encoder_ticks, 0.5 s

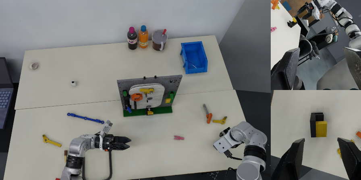R joints -81 -88 98 46 9 -58 66, 240 -370 103, 0 1 -100, 88 47 1, 47. L joints -46 50 -22 15 -71 66 -72, 252 58 179, -14 -99 2, -54 9 84, 61. Camera 79 22 1017, 44 -2 -90, -8 -100 -2
1123,1050,3167,2566,2154,1393,2800,47,1523,2621,1796,2216,1235,2795,1225,61

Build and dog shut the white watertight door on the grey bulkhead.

1162,1071,3172,2583,2123,1395,2735,47,1523,2621,1796,2216,1235,2795,1225,62
